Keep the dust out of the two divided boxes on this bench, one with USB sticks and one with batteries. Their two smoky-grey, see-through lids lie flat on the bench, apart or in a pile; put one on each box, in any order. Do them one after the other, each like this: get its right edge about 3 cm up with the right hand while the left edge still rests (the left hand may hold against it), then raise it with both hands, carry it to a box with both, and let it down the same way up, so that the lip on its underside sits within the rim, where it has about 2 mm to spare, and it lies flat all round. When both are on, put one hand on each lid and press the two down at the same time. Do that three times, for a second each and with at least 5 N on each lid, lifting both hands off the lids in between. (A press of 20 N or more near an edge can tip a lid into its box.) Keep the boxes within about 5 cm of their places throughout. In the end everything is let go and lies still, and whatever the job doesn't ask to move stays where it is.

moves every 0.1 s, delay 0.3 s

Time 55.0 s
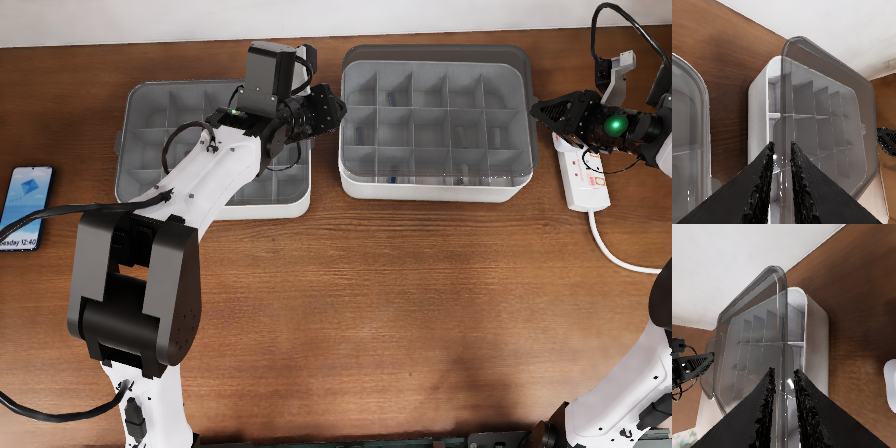C568 R573668365440553560568573503016 L497668368556563554578439491017

R499506497 L501498501
R499506497 L500498501
R499505497 L501497501
R499505497 L500497501
R499505497 L500497501
R499505497 L500497501
R499505497 L501497501
R499504498 L501497501
R499504498 L501497501
R499504498 L501497501
R499503498 L501497501
R499503498 L501497501
R499503498 L501497501
R499503498 L501497501
R499503498 L501497501
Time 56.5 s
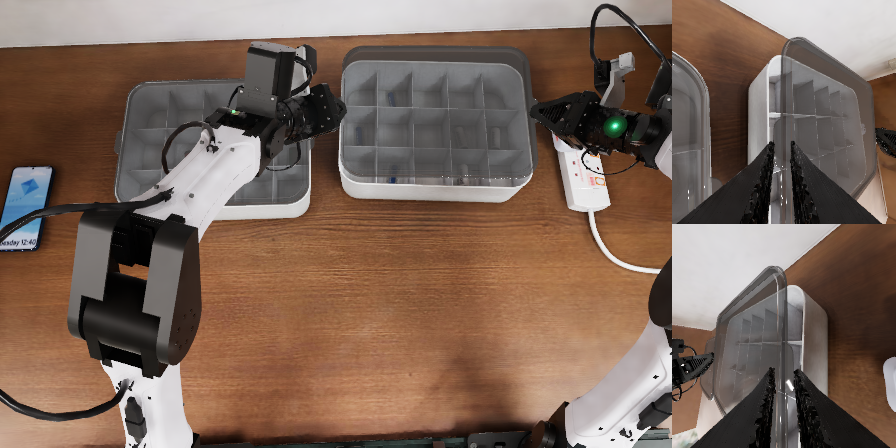C568 R573669365440554559568573502016 L497668368556563553578438491017

R499503498 L501497501
R499503498 L501497501
R499502498 L500497501
R499502499 L501498501
L501498501
L501498501
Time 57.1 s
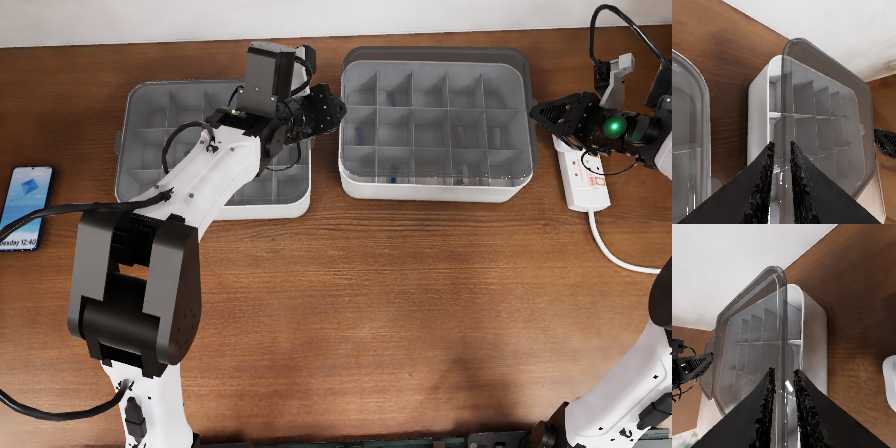C568 R573670365440554559568573501016 L497668368556563553578438492017

L501498501
L501498501
L501498501
R499502498 L500500500
R499504497 L500502500
R498505496 L500504499
R498505496 L499507498
R499504496 L499509495
R499503496 L499512492
R499501497501499499514 L500512492498500500514
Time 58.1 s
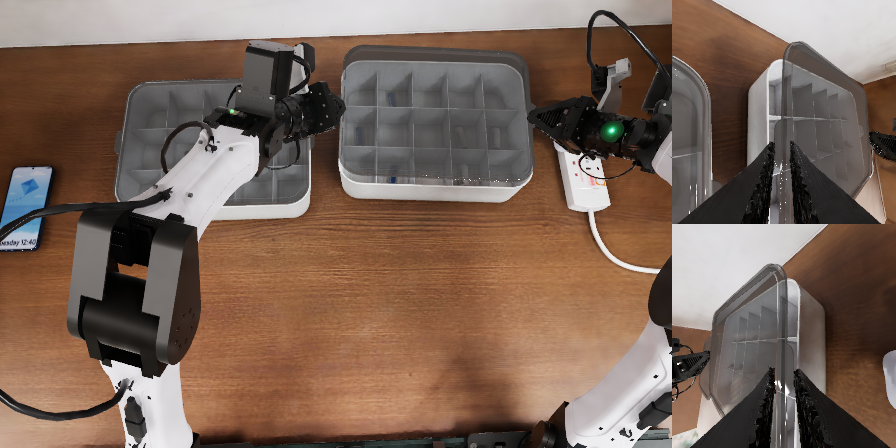C568 R572672364440555559568574500016 L496667369556562555577437491017

R500499498502499499505 L499510493498500500506
R500497499502499499504 L498510493497500501504
R501496500 L498510493497500502500
R502496501502499500510 L497510494497500502510
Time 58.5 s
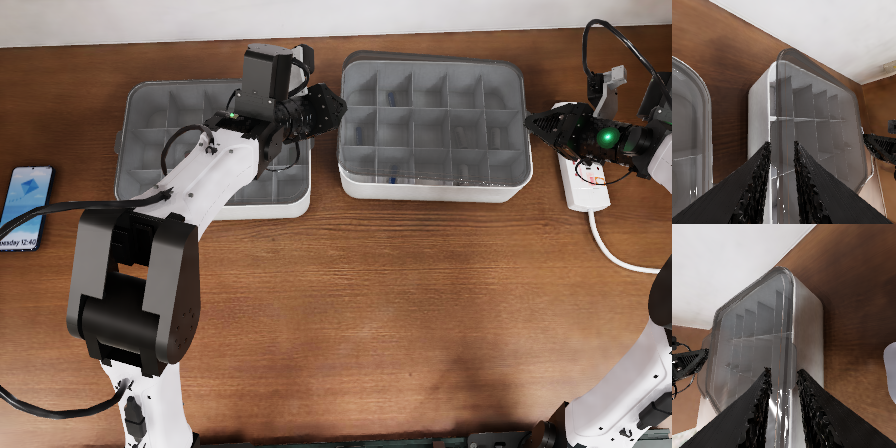C568 R572674363440555558568573500024 L497668368558560555576436490026

R502496502502499500508 L495511495498499502507
R504496502502500500514 L494511495498499502512
R505497502502500500510 L493512495497499502509
R505496501 L494513494497499503500
